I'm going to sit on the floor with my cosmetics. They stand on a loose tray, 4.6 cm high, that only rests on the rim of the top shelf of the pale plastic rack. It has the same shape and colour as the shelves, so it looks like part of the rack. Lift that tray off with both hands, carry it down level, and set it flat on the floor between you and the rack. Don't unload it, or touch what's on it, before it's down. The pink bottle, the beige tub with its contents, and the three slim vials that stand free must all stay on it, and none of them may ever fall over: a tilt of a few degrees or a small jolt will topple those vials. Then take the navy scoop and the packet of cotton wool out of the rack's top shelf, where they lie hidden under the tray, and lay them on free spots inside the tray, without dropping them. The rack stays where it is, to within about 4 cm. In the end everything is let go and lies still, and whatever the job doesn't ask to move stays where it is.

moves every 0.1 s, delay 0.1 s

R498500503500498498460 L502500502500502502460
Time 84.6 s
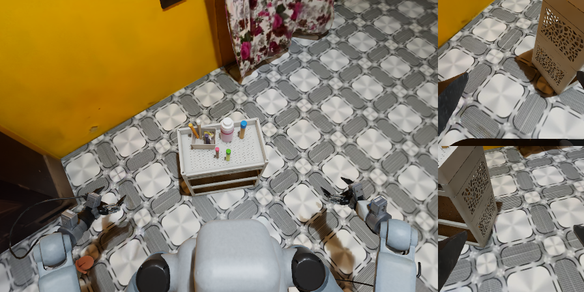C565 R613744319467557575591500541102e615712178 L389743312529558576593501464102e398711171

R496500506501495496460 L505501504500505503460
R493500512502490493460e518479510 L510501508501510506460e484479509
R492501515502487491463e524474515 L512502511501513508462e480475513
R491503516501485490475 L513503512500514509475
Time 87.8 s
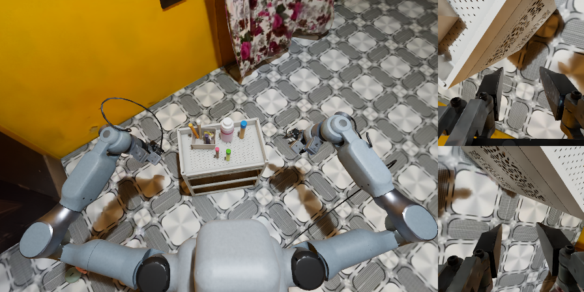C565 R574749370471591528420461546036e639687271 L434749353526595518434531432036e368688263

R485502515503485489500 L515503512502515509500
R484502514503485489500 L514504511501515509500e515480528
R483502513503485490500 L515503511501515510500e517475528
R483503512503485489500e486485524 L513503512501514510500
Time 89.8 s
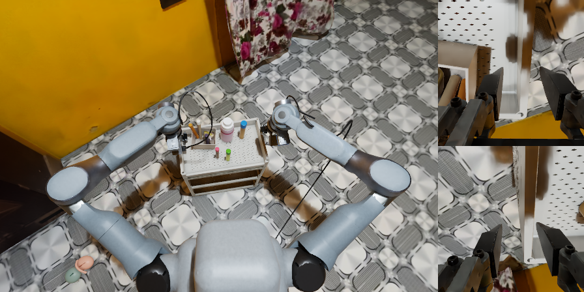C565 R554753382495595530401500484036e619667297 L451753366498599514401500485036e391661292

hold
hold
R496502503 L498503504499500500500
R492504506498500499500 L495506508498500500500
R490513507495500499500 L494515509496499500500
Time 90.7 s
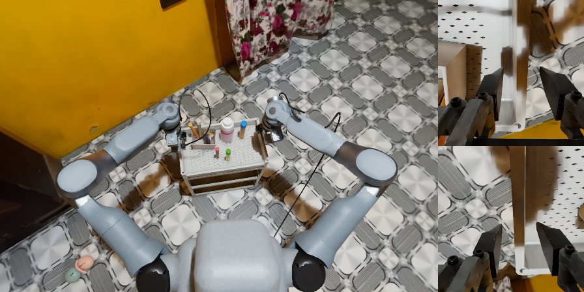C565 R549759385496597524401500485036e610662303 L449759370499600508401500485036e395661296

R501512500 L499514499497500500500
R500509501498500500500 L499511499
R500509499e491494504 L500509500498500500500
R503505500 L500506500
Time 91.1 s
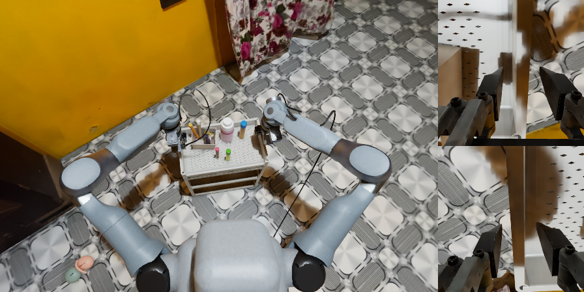C565 R549763385497598521401500484036e607660305 L448764370499600505401500485036e396663298

R501504500 L500506499
R500505501 L501506499
R500506500e493494502 L500507499
R500507500e491491502 L500507499
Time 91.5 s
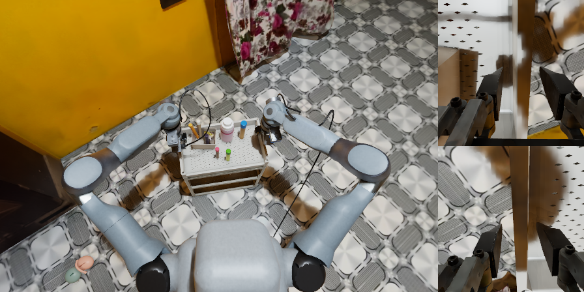C565 R549765385496598520401499485036e606659305 L449765370499600504401500485036e397664299

R501503500 L500505499
L500503499
hold
hold
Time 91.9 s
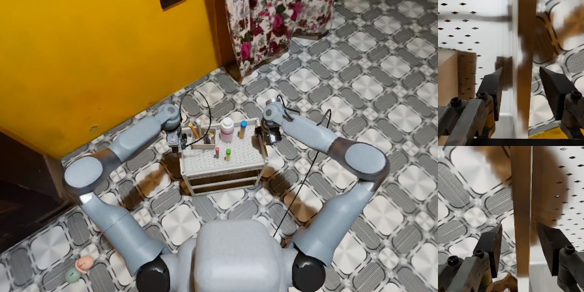C565 R550766385497598521401500485036e605658305 L449767370499600504401500485036e397664299

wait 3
R500501500500500500464 L500500500500500500464
R500501500500500500464 L500500500500500500464
R500500500499500500476 L500500500500500500476
R499500500499500500492 L500500500500500500493
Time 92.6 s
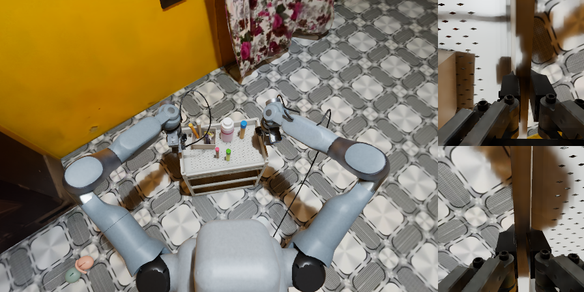C565 R550766385497598521401501485009e604658305 L448767370499600504401500485009e397664299

R499500500500500500492 L500499500500500500492
R499500500500500500492 L500499500500500500492
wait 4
R499499500
L500499500
R499496500 L500496500
R500494500e494488498 L500494500
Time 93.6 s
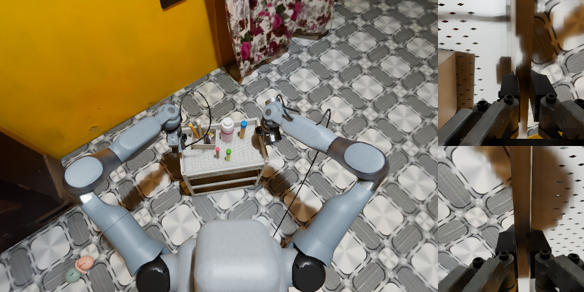C565 R550766385498598520401501485009e604657305 L448767370499600504401500485009e397664299

R500492500e492485497 L500492501
R501490501 L501491501
R501492500 L501493500
R501494499 L501494499
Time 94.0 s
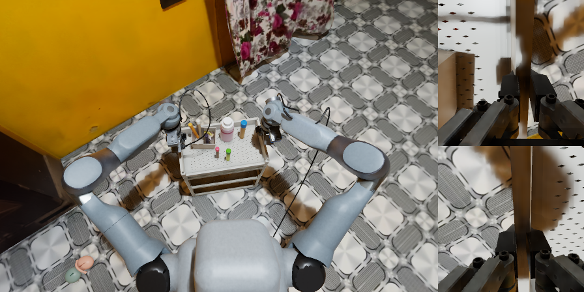C565 R550764385498598520401501485009e602653305 L448764369499600503401500485009e396663298

R501496496e496488495 L501496496
R501496494e496486494 L501497495
R502497491 L502498492
R502497489 L502498490e498492494
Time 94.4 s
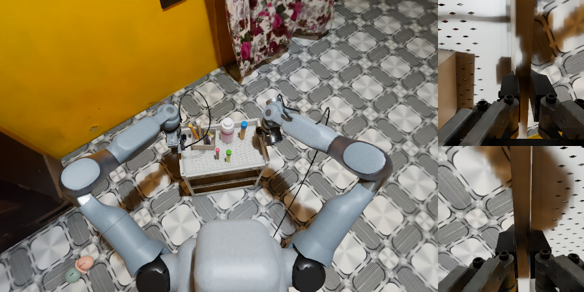C565 R550763382498598520401501485009e602650303 L449764367499600503401500485009e395662297

R502498486 L503498486e497491493
R502498485 L503498485
R503498483e502487488 L503498483
R503498482e501485487 L503498482
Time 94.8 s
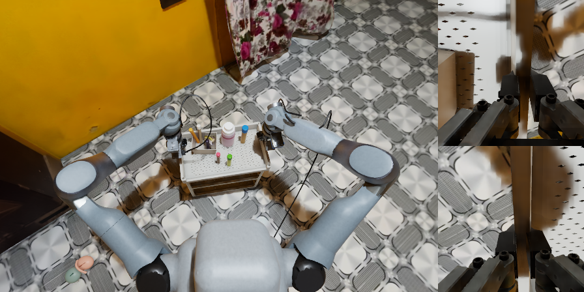C565 R551763376497598520401500485009e604648299 L450764360499600503401499485009e393660294

R503497481 L504498481
R503498480 L504498481
R503498480 L504498481
R502498481 L503498481
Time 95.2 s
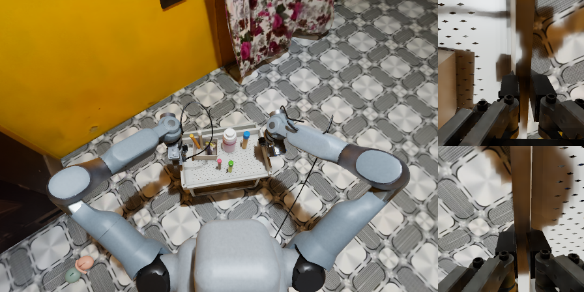C565 R553763368498598520401501485009e606644295 L451764352499600503401499485009e391660290

R502498481e504490487 L503498481
R502498480e503490486 L504498481e496492491
R503498480 L504498481e497492491
R503498481 L504498481
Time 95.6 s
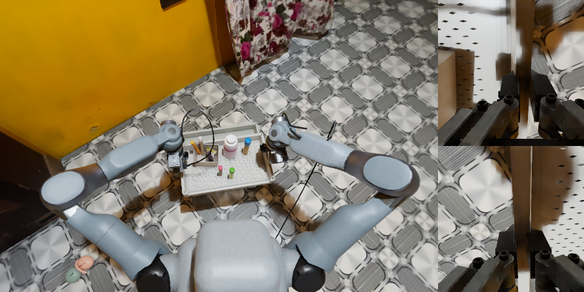C565 R554763360498598520401501485009e609642290 L452764345499600503401499485009e388658287

R503498481 L504499481
R502498480 L504498481
R502498480 L504498481
R502499480 L504498481
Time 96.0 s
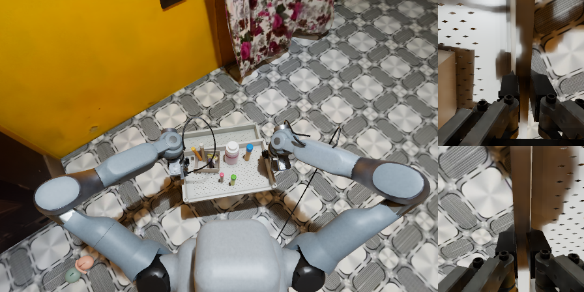C565 R555763352498598520401501485009e612641285 L453764337499600503401499485009e386657284

R502499480e504493486 L503499481
R502498481e503492485 L503499481e498492491
R502498481 L504498481e499491491
R502499481 L503498481
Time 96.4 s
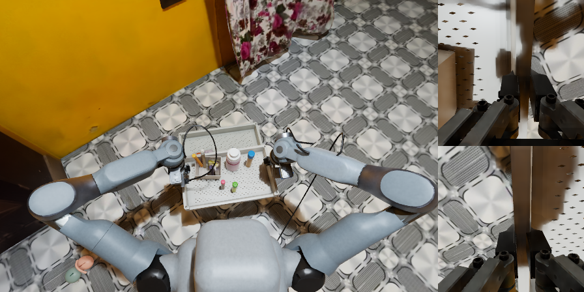C565 R556763345498598520401501485009e614640281 L454764330499600503401499485009e385656281

R502499480 L504499481
R502499480 L504499481
R502499480 L504499481
R502499480 L504499481
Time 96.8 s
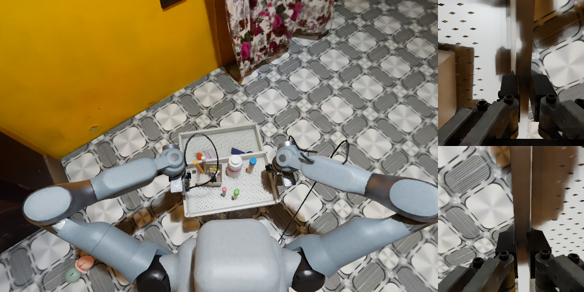C565 R558763336498598520401501485009e618640275 L456764321499600503401499485009e384655277

R502499481 L504498480e499493491
R501499481 L503498481e499492491
R501498481 L503499482
R502499483 L504499483
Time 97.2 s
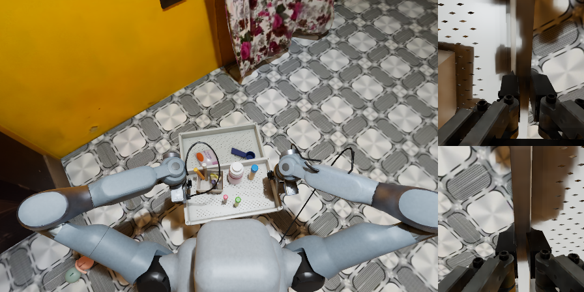C565 R559763328498598520401501485009e621640269 L457764313499600503401499485009e383654275

R501499489 L503499490
R500499491e500497491 L502499492
R500499491e500496491 L503499492
R500499491 L503499491e501493495
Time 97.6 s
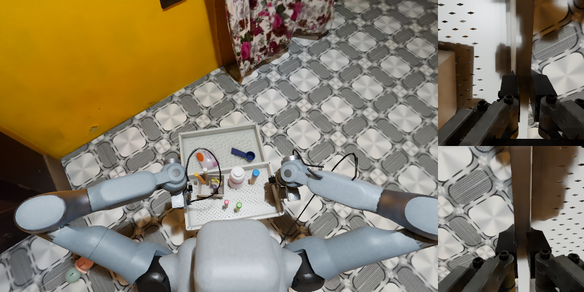C565 R560763324498598520401501485009e623641265 L458764308499600503401499485009e382653273

R500499493 L502499493e502492495
R500499495 L502499495
R500499495 L502499496
R500499497 L502499497
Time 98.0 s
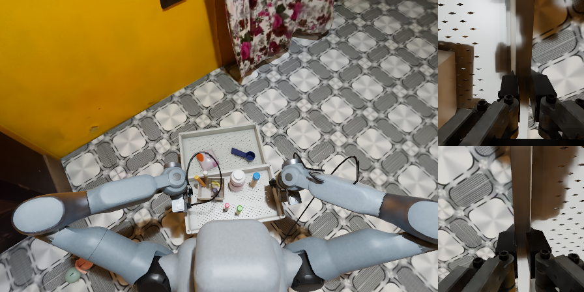C565 R560763321498598520401501485009e624640263 L458764306499600503401499485009e383652272

R500499497 L502499497
R500499496 L502499497
R500499497 L502499498
R500499499 L502499499
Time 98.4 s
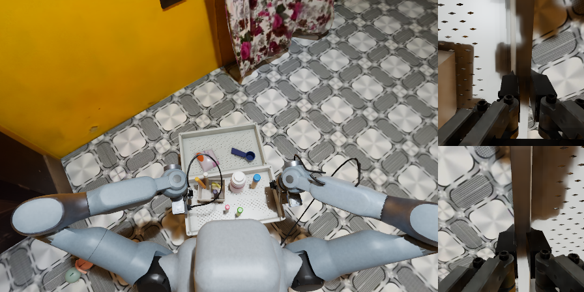C565 R560763319498598520401501485009e624640262 L458764304499600503401499485009e382652272

R500499500e497495498
Re497495498 Le502495498
L502499501e502495498
hold
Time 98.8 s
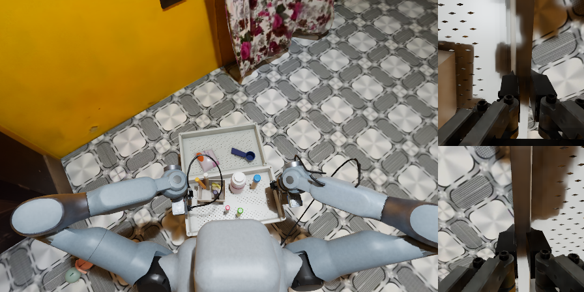C565 R560763319498598520401501485009e624640261 L458764304499600503401499485009e383651271

hold
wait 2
R499502500 L501501501
R499503500 L500503500
R499506499 L501506500
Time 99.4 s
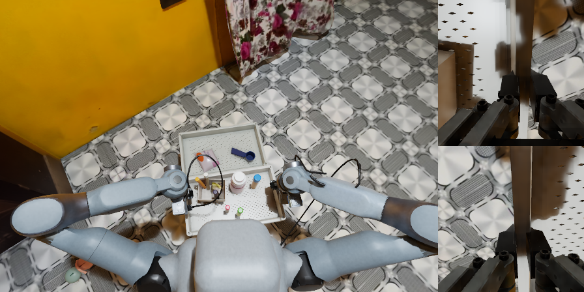C565 R560763320498598521401501485009e624640262 L458764304499600504401499485009e383651272

R499509499 L501509499
R499514498 L500514498
R499518498 L500517498
R499522497 L500522498
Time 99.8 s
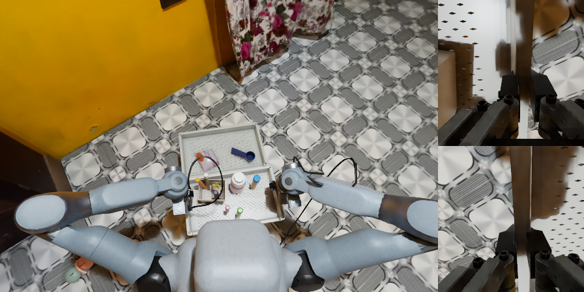C565 R560767320498598521401501485009e624642266 L458768305499600505401500485009e384652275

R499525497 L501525498
R499528496 L501527497
R499529497 L500527497
R499528497 L500528497
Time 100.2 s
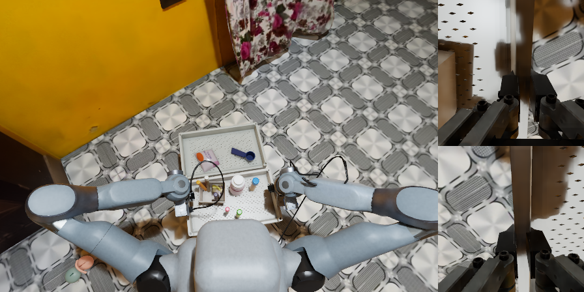C565 R560778320498598521401501485009e623646274 L458779305499600505401499485009e386655281

R499528497 L501528497
R499529497 L500528498
R499529498e500520521 L500528498e504517516
R499528498e500521520 L500528498e504518515
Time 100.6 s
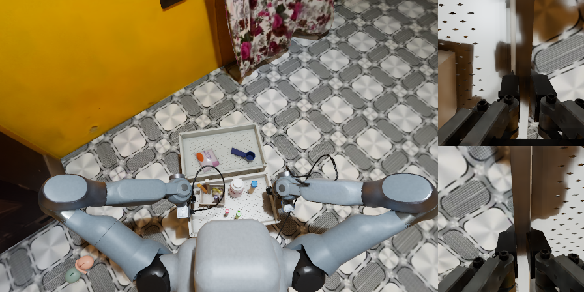C565 R560789320498598521401501485009e622651283 L458790304499600504401500485009e388660288

R499528498 L501528498
R499528498 L500528498
R499529498 L500528498
R499529497 L500528498
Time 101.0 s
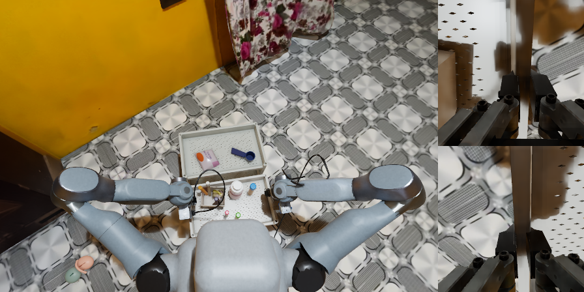C565 R561800320498598521401501485009e620659291 L459801304499600504401500485009e391667294

R499528498 L500528499
R499528498 L500528499
R498529498 L499528499
R498529498 L499528498
